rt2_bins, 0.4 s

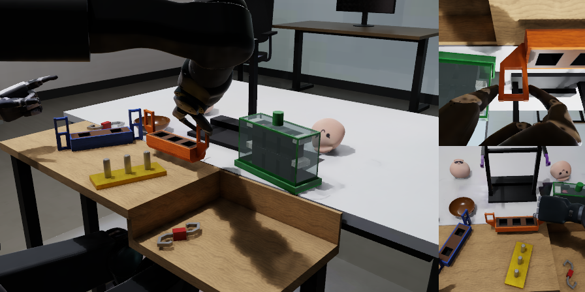R 516 -95 95, 66 1 -75, -1 100 0, 34, tips -3 93 169, -5 145 185, -15 93 120, -33 96 122, -55 97 119. L 320 254 167, 38 -91 14, 84 40 36, 90, tips -3 89 162, -3 198 157, 8 104 106, 27 105 107, 46 109 110. Camera -155 -801 418, 67 66 -34, 70 -72 -1

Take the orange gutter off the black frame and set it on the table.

0 129 129 121 128 128 128 254 128 128 128 128 128 128 128 128 128 128 128 128 128 128 128 128 128 128 128 128 128 0 128 128 128 128 128 128 128 128 128 128 128 128 128 128 128
